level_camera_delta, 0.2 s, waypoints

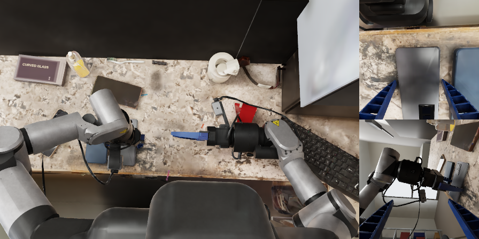R -9 1001 146, -100 1 6, 2 99 11, 102. L -183 1151 137, -1 98 -17, -100 0 4, 83. Camera 1164, 0 98 19, 100 0 0

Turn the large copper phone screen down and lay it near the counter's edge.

R500500500500500500501 L500500500500500500501
